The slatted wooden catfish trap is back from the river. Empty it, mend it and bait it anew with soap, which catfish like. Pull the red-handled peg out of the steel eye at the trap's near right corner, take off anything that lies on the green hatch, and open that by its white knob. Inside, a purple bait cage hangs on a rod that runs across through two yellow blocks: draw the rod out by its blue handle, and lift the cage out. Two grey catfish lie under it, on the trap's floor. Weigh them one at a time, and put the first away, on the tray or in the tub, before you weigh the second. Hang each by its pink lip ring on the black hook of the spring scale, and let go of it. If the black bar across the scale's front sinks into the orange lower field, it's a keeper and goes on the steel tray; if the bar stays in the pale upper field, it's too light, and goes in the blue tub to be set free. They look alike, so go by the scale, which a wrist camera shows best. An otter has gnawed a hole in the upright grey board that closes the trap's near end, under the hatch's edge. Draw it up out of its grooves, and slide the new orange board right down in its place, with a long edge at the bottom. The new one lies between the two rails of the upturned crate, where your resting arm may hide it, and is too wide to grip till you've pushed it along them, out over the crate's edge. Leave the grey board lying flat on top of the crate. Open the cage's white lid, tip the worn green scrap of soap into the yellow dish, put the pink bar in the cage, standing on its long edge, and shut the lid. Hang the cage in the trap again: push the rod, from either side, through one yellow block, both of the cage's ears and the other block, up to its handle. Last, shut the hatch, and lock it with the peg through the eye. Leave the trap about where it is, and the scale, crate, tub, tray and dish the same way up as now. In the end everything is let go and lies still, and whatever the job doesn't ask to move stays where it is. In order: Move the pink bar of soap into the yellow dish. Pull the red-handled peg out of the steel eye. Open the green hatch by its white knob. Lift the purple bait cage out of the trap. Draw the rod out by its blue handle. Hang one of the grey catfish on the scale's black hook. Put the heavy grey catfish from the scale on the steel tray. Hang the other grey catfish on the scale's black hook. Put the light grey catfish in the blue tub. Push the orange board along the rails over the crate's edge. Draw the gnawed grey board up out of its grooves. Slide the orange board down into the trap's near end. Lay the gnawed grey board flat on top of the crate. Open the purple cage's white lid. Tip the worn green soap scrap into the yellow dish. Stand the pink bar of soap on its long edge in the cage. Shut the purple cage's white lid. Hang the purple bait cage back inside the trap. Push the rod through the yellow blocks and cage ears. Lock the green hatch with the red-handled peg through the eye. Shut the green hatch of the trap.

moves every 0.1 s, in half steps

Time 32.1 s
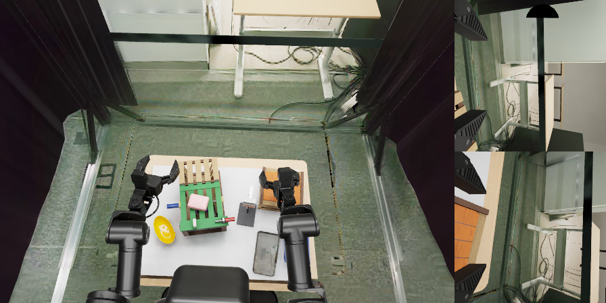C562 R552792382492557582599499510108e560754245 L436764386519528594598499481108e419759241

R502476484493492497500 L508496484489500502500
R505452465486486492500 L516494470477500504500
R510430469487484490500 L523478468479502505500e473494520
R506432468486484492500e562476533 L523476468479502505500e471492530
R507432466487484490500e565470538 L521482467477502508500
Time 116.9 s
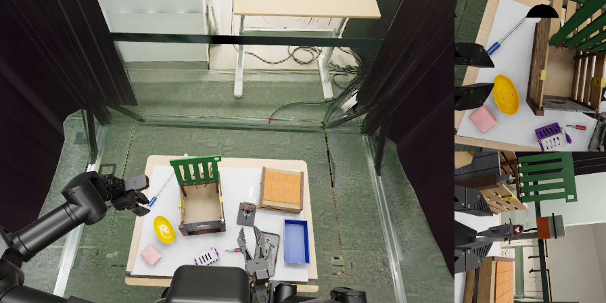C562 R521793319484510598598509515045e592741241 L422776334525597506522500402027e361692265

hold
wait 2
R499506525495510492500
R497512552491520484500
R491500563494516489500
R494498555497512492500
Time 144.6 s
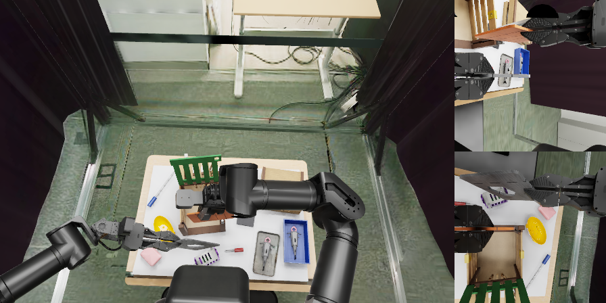C562 R476749320468595500490497599006e569687304 L460756297588547496496500400005e355692242

R458500514496500499495e463454513
R480500512
R485512505
R484520502e486478503
R484520502e486472503
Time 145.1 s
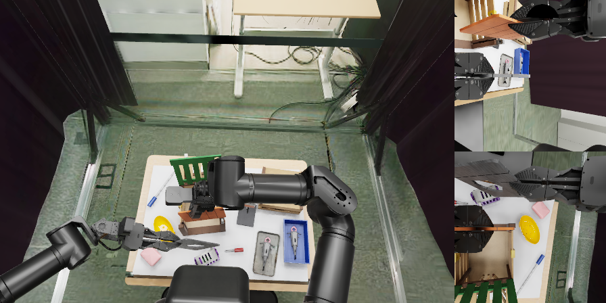C562 R469751322468595499490498599006e564680306 L460756297588547496496500400005e355692242

R493516508499502497495
R492514505
R489514500e489484502
R489514500e489480500
R494512504
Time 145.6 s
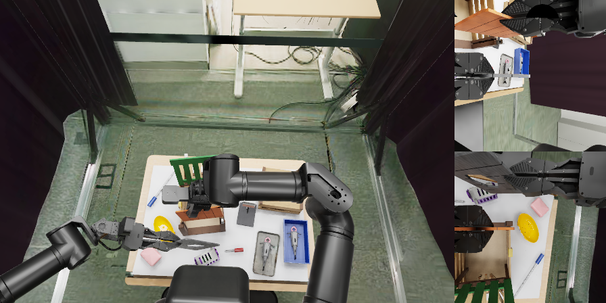C562 R467753323469595498491499600006e561677306 L460756297588547496496500400005e355692242

R495510502
R498508499
R500506500
R500504500
R501504498
R501504498
R501504498
R501504498
R501504498
R501504498
R501504498
hold
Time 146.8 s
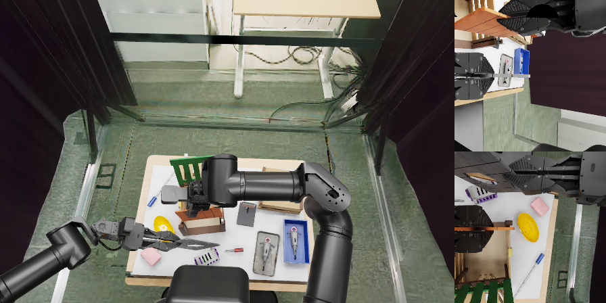C562 R466754323469595498491499600006e560677306 L460756297588547496496500400005e355692242

hold
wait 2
R499502504498498499495
R497502507
R498502512
R496502511
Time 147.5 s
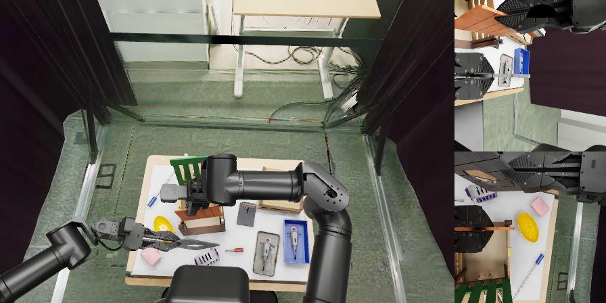C562 R466755324469595497490500599006e559677306 L460756297588547496496500400005e355692242

R496502509
R498502510e496484499
R498502512e496484499
R499500513
R498506506
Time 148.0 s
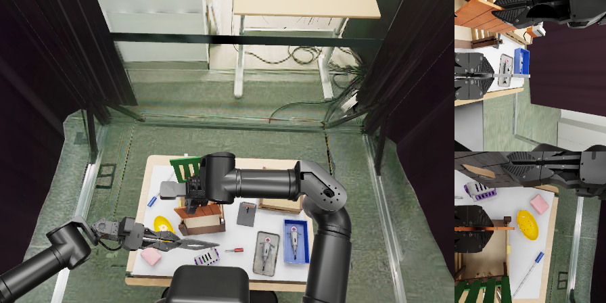C562 R465756327469595497490500599006e558675307 L460756297588547496496500400005e355692242

R499510502
R500512500
R499514502
R499514502
R500514500
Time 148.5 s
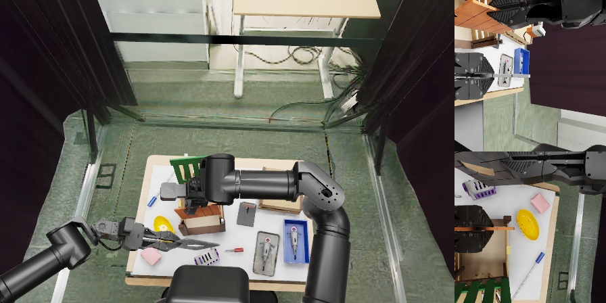C562 R464759327469595497490500599006e558676307 L460756297588547496496500400005e355692242

R502510501499498502495
R502508501500498506495
R506508500
R506510500498500506495
R504510500500500506495
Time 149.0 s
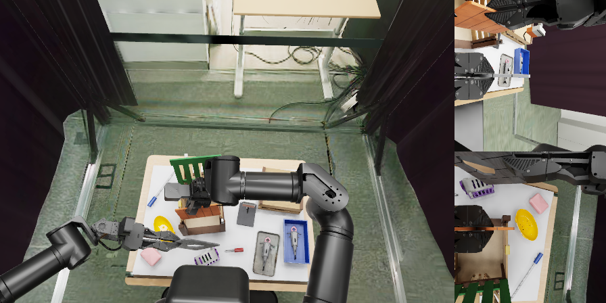C562 R465761327465594496489500599006e561679306 L460756297588547496496500400005e355692242

R506512500500500506495
R505510498498500506495
R505510498498500506495
R503506497
R501502498
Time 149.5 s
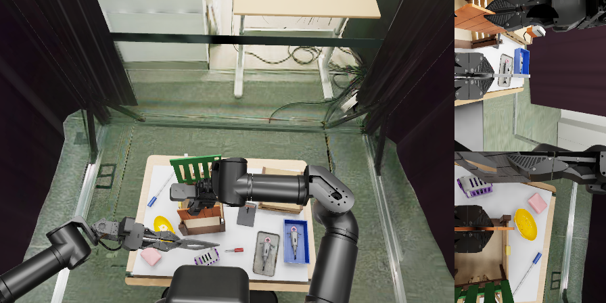C562 R466763327462592496489500599006e566681305 L460756297588547496496500400005e355692242

hold
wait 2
R500476500
R501452498
R500450496
R501464492
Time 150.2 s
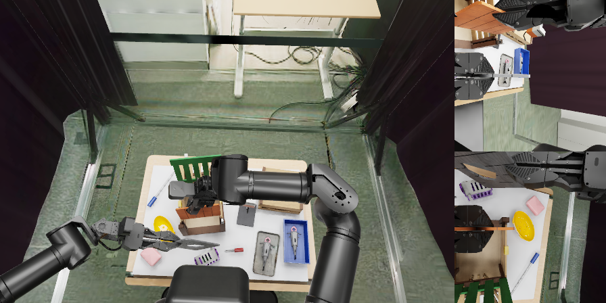C562 R466757326462592495489500599006e566678305 L460756297588547496496500400005e355692242

R503484486
R501492487
R501496486
R501498487
R501498492
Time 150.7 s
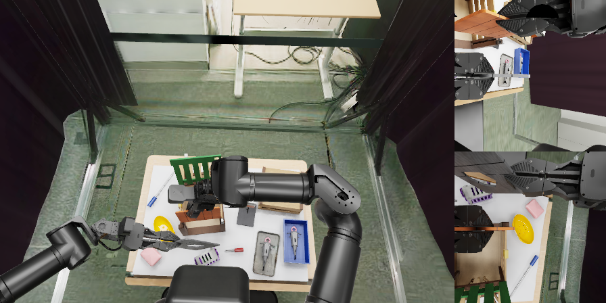C562 R466755323462592496489500599006e567677305 L460756297588547496496500400005e355692242

hold
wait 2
R501504503
R501510503500502500495
R501516503
R502518501
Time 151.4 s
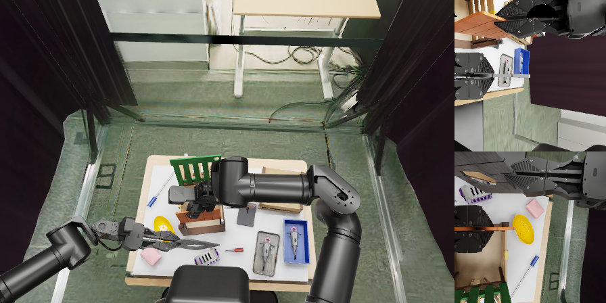C562 R466757322461592496489500599006e567679305 L460756297588547496496500400005e355692242

R502512501
R502512501
R501514503
R502514501
R500512500
